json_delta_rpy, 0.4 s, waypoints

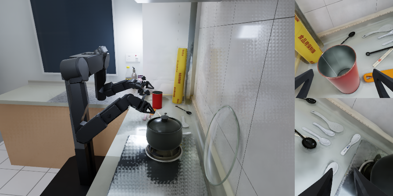R 428 -119 149, 79 23 -57, 47 -82 32, 35. L 380 299 150, 93 -15 -32, -24 -94 -23, 100. Camera 516 -1138 614, -11 93 -34, 99 11 0

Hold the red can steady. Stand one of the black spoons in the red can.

{"right": {"position": {"x": 49.6, "y": 128.1, "z": -16.5}, "rotation": {"roll": -3.8, "pitch": 15.1, "yaw": 20.3}}, "left": {"position": {"x": -21.9, "y": 22.4, "z": -80.3}, "rotation": {"roll": -17.1, "pitch": -15.5, "yaw": -0.7}, "grip": 0.99}}
